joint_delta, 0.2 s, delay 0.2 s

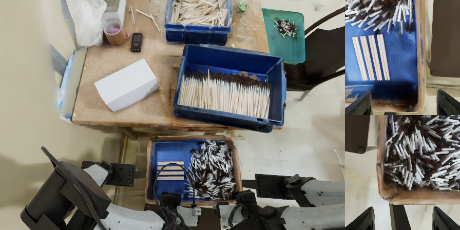R joints 122 82 25 -30 13 17, -64 -159 -6, 16 16 -98, 95 23 19, 57. L joints -116 102 46 -32 -12 -25, -89 74 -6, 17 -12 -98, -98 1 -17, 61. Camera 8 58 729, 33 6 -94, 7 -100 -3

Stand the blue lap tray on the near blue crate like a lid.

R537637476678517510499 L475603493611488483499
